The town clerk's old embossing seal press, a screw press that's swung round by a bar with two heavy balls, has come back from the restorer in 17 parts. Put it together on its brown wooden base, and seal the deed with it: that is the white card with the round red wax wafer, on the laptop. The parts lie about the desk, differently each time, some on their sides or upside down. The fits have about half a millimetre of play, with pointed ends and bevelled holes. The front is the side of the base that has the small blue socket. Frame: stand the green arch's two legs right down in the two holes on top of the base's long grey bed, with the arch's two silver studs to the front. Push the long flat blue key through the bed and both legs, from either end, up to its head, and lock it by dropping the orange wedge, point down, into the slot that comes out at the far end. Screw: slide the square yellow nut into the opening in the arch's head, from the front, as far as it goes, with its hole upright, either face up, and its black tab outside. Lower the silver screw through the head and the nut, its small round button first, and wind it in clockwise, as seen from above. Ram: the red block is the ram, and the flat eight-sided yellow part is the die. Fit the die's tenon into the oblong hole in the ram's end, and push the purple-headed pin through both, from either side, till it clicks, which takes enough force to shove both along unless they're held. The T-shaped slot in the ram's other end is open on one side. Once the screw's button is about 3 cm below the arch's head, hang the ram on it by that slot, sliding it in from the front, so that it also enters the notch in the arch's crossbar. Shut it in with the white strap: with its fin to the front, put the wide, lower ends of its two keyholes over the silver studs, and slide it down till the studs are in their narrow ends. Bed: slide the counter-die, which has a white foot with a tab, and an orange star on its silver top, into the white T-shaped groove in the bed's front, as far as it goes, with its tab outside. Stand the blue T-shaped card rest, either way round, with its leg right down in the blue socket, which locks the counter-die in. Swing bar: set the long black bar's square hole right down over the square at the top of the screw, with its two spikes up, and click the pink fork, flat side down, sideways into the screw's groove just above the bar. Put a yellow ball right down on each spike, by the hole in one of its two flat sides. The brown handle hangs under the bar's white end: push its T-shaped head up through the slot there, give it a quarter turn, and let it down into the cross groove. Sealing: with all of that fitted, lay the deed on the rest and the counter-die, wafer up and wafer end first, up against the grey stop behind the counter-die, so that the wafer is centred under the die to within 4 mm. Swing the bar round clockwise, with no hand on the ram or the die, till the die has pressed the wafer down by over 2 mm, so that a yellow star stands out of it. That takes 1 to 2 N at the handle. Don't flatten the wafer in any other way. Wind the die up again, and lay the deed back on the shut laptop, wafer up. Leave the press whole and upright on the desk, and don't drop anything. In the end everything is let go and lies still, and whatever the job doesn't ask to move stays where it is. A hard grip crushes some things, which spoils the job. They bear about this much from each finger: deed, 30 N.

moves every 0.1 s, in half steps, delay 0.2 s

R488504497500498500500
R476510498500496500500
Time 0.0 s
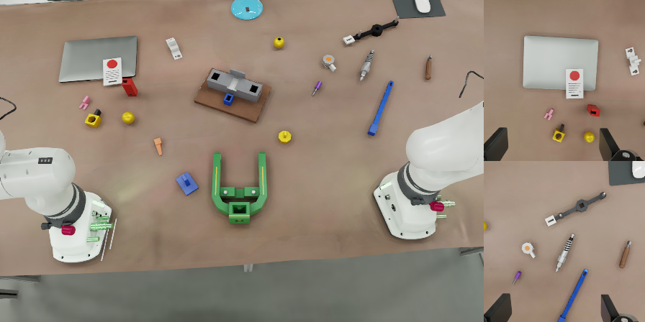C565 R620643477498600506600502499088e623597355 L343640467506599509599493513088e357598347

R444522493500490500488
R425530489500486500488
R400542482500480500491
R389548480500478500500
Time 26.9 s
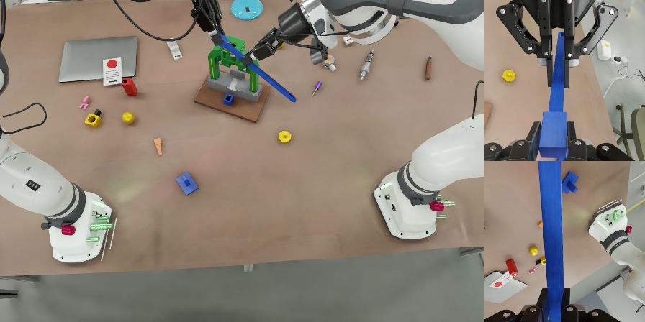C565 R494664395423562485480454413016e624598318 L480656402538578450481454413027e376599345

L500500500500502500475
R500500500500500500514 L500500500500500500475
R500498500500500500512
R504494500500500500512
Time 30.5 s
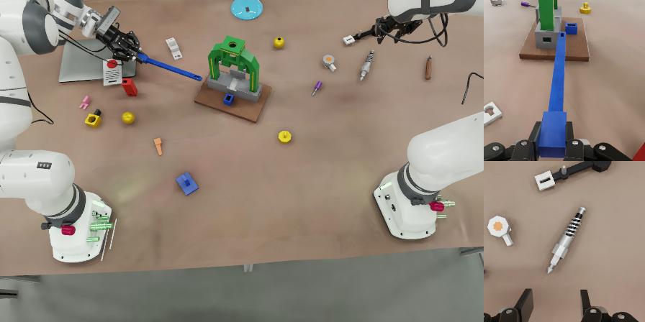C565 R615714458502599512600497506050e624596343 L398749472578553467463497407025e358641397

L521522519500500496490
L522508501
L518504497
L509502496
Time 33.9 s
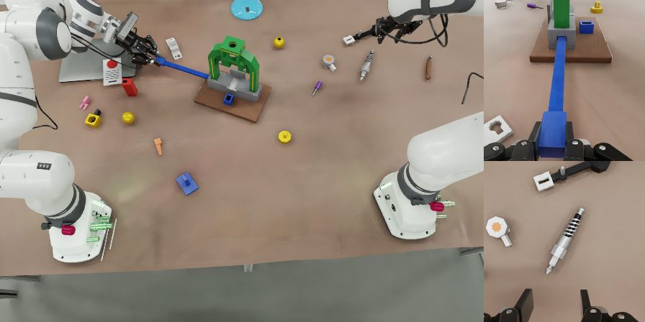C565 R615714458503599512600496506050e624596343 L413756474580550468463500407025e361647400

L521500491
L538500485
L546500480
L549500480
L548500481
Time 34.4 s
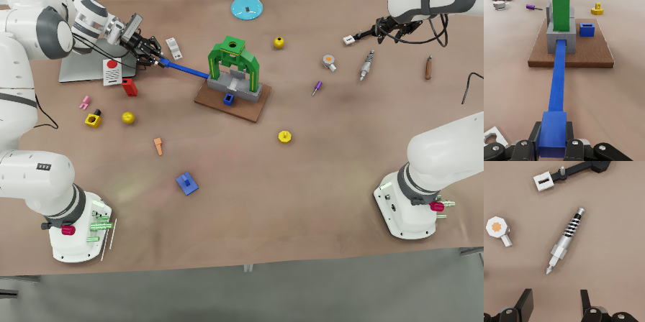C565 R615714458503599512600496506050e624596343 L419756472580550468463500407025e363646400

L545500482
L546500480
L548500481
L548500481
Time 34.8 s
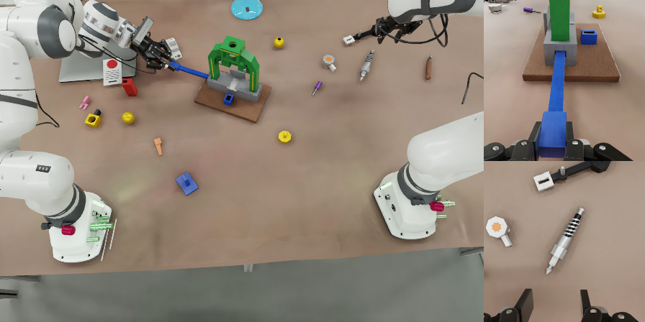C565 R615714458503599512600496506050e624596343 L429756468580550468463500407025e367643398

L548500481
L546500480
L548498481
L548498481
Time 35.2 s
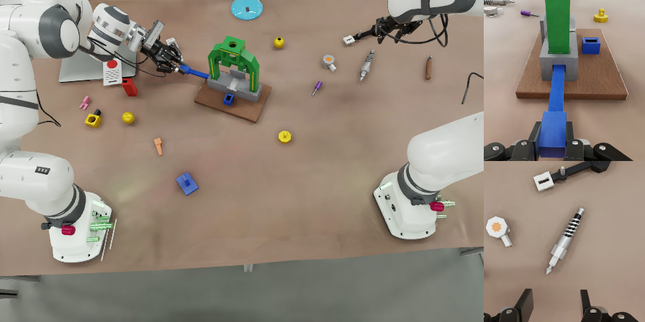C565 R615714458503599512600496506050e624596343 L438756464580550468463500407025e371641397

L548500481
L542500483
L527500490
L521500491
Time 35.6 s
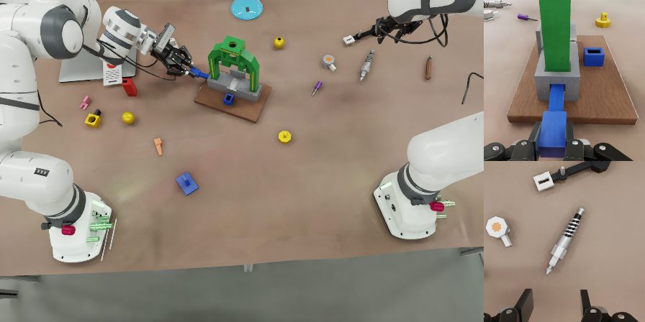C565 R615714458503599512600496506050e624596343 L449756459580550468463500407025e374639395

L521500491
L524500491
L521498491
L512498495
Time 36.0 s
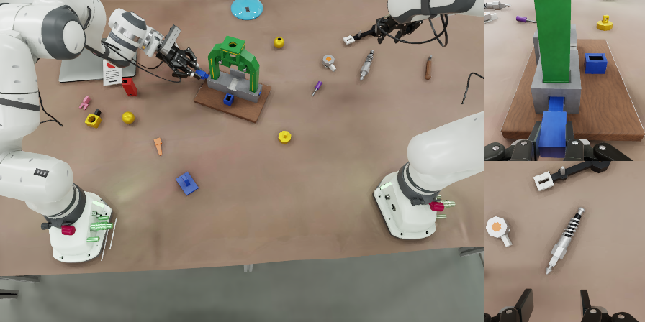C565 R615714458503599512600496506050e624596343 L453756458580550468463500407025e376639395

L512500495
L512500495
L516500493
L515500495
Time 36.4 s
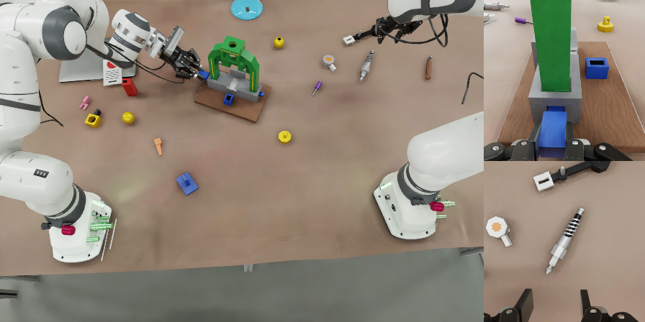C565 R615714458503599512600496506050e624596343 L457756456580550468463500407025e377638394

L509500496
L504498498
L504500498
L504500498
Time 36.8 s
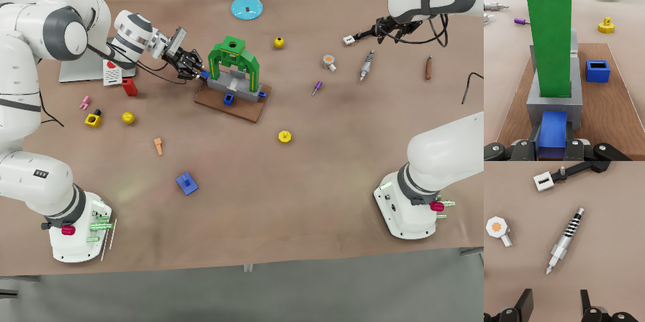C565 R615714458503599512600496506050e624596343 L458756456580550468463500407025e378638394

L504500498
L504500498
L504500498
hold
L501500498500500500514
L500500500500500500510
L495496501500500500510
L487494506
L472486512
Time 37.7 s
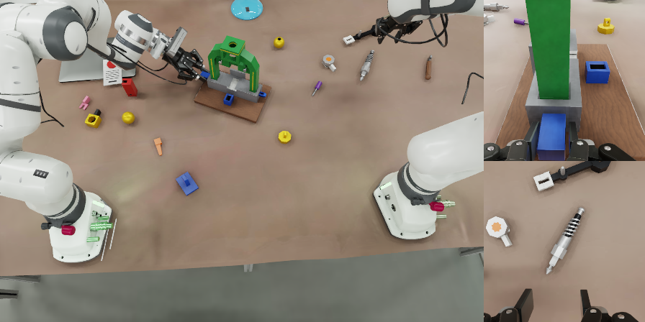C565 R615714458503599512600496506050e624596343 L459756455580550468463500407034e378638394

L463482513
L455472511498500503500
L452466507494500506500
L456454484487500515525
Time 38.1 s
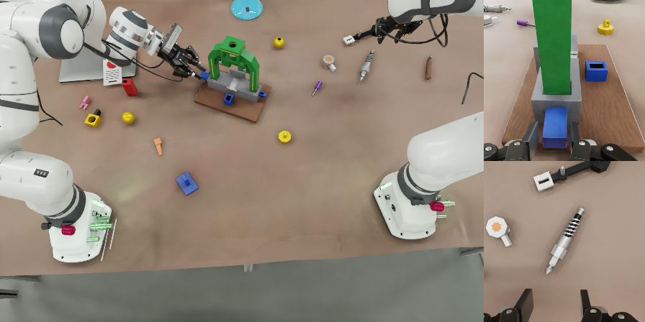C565 R615714458503599512600496506050e624596343 L454753457581550468464500407035e376636393

L457448466480498523525
L462440437474496538521
L465438420470492548513
L468440408471488555500
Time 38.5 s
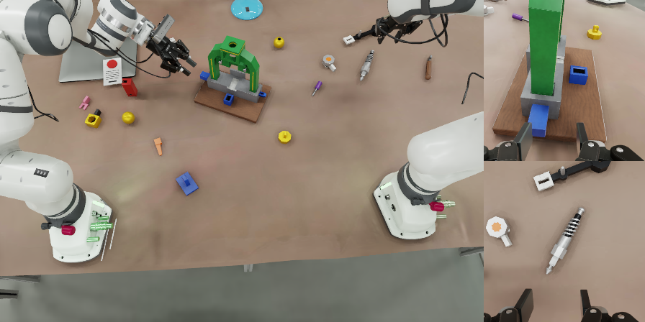C565 R615714458503599512600496506050e624596343 L446744454576554464465487407047e374629389

L464446406473484558500
L460456405479482560500
L460458410486478561500
L455464410493474561500
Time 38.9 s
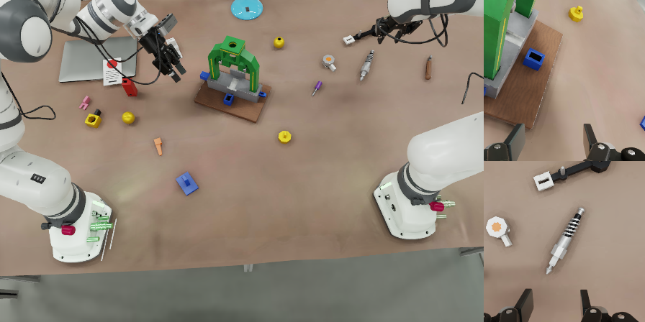C565 R615714458503599512600496506050e624596343 L439730433552573455489454412060e376610369

L452466410500472560500
L451474412508468558500
L452478415515466555500
L453486418520464549500
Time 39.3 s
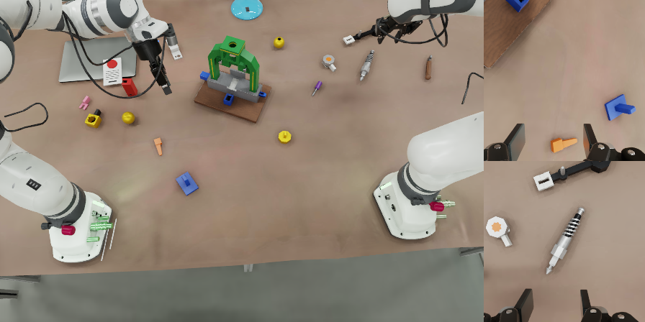C565 R615714458503599512600496506050e624596343 L432723416528586458523451416060e373600351

L451490421524462546500
L455498435525466540500
L462502446525472533500
L477504468519480520500
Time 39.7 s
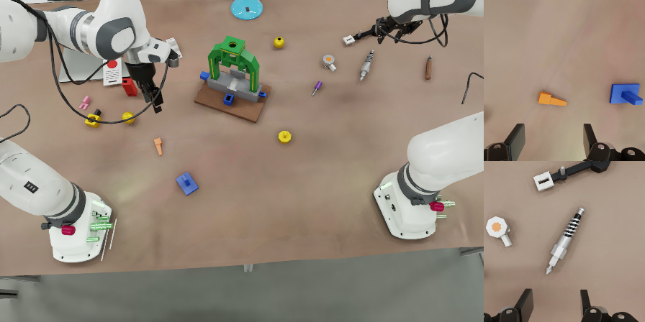C565 R615714458503599512600496506050e624596343 L421719395501597476563481424060e363595326

L483502481512488511500
L489498498504494505500
L494498503
L497498505
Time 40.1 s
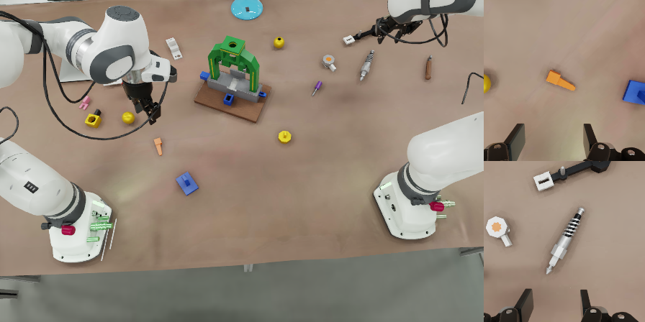C565 R615714458503599512600496506050e624596343 L417720388490599486573497432060e359595316

L500498504
L500498504
L500498504
L498500503
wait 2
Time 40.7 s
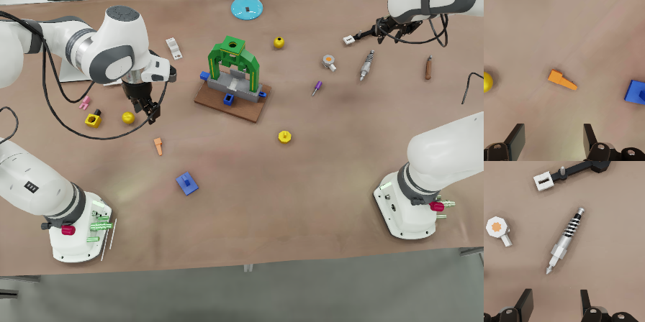C565 R615714458503599512600496506050e624596343 L417720388489598486574498432060e359595316

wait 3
L500500500500494500500
L501500498500488500500
L500504496501474498500
L502510492499462497500
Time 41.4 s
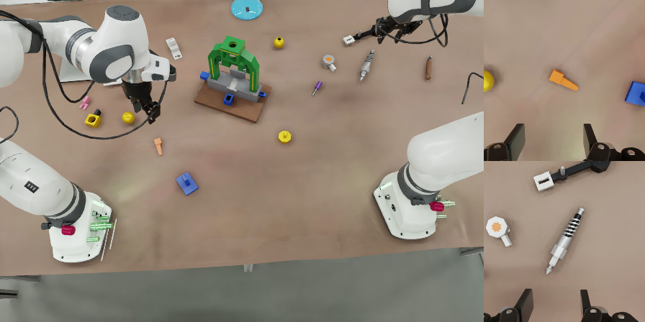C565 R615714458503599512600496506050e624596343 L417720388490598486576499435060e359595316

L501520491499452497475
L502524489500444500475
L503534488500442500479
L504542489500440500488
